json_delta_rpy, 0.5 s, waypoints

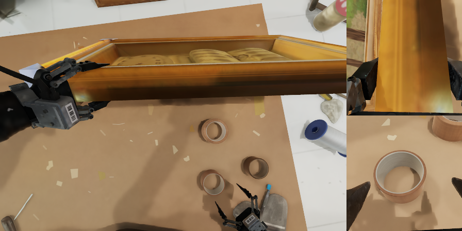R 231 -176 84, 52 54 -66, 72 -69 0, 101. L 515 194 367, 54 -56 -63, -81 -14 -57, 66. Camera 436 52 701, 8 0 -100, 13 -99 1

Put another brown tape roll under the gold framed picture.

{"right": {"position": {"x": -23.1, "y": -2.9, "z": -12.5}, "rotation": {"roll": 1.0, "pitch": -0.8, "yaw": -2.2}}, "left": {"position": {"x": 0.2, "y": 0.1, "z": 0.0}, "rotation": {"roll": 0.0, "pitch": -0.1, "yaw": -0.1}, "grip": 0.28}}
